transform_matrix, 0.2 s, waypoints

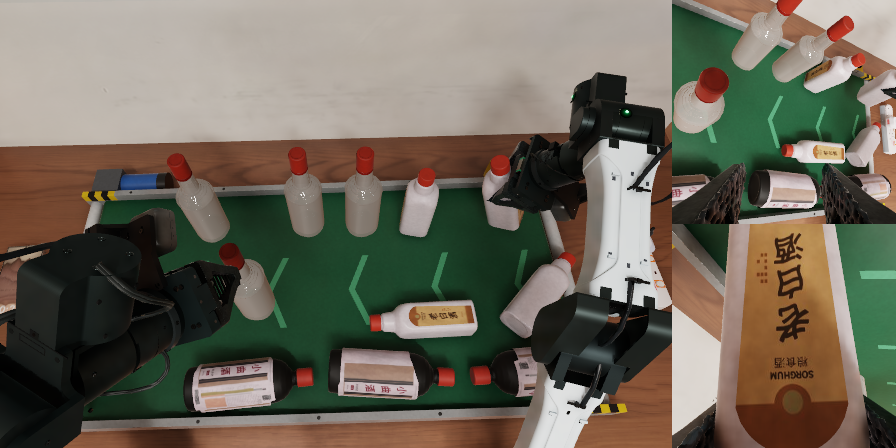R 487 -306 210, 30 36 -88, -90 42 -14, 54. L 261 104 378, 65 -36 -67, 5 -86 51, 43. Camera 78 -37 843, 48 1 -88, -1 -100 -2
right matrix: -0.322 -0.896 0.304 0.487 -0.833 0.421 0.360 -0.306 -0.451 -0.138 -0.882 0.210; gripper: 0.054
left matrix: 0.762 0.049 0.645 0.261 0.364 -0.857 -0.365 0.104 0.535 0.513 -0.671 0.378; gripper: 0.043

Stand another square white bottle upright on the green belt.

right matrix: -0.378 -0.845 0.379 0.502 -0.657 0.533 0.533 -0.295 -0.653 -0.047 -0.756 0.232; gripper: 0.014
left matrix: 0.762 0.049 0.646 0.261 0.364 -0.857 -0.365 0.104 0.536 0.514 -0.670 0.378; gripper: 0.044
